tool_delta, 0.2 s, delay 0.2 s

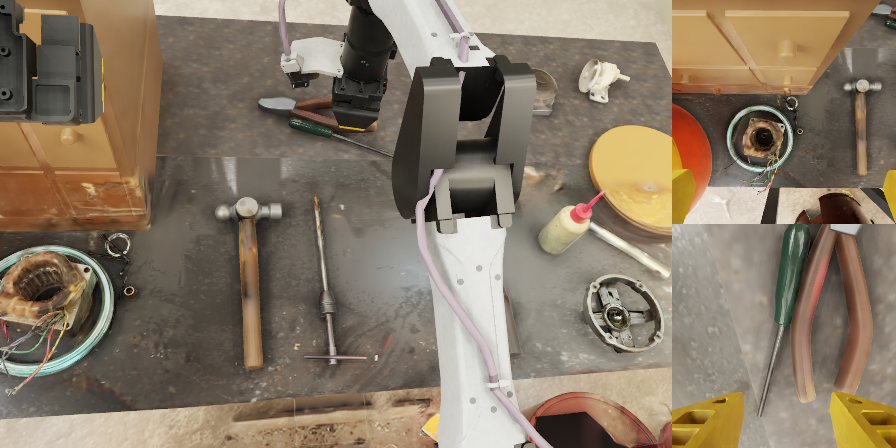R 111 619 534, 0 100 7, 6 -7 100, 44. L -185 322 263, -5 88 47, 100 0 10, 94. Camera 702, 13 87 48, 99 -14 0

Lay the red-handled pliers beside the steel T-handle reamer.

R496504497499501497501 L500500500
